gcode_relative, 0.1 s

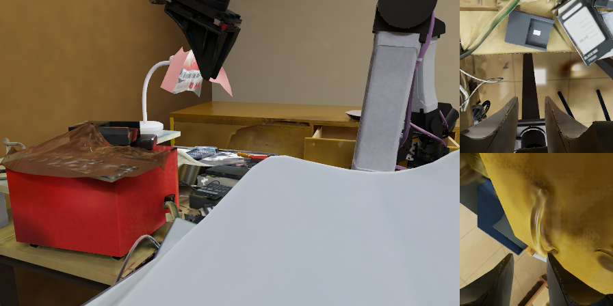R -153 -478 -4, -8 -75 -66, -8 -65 75, 25. L 270 216 303, 43 -6 -90, -2 -100 6, 21. Camera 1 770 321, 37 -90 -24, -92 -39 0

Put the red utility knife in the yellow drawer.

T1 G91 G1 X5.4 Y2.1 Z8.4 A1.6 B-0.7 C-0.3 S29.3
T2 G91 G1 X-0.2 Y-18.8 Z-5.8 A-2.0 B1.2 C0.5 S0.0
